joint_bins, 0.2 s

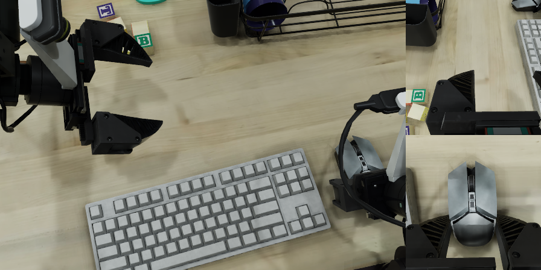R joints -5 34 15 -46 -2 -5, 163 -256 19, 42 0 -91, 0 -100 0, 60. L joints -5 101 72 -54 60 81, 320 56 160, -1 -87 -50, -100 0 1, 93. Camera 61 32 660, 34 -7 -94, -20 -98 0

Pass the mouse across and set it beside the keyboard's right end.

127 128 128 128 128 128 69 128 128 129 126 128 129 254
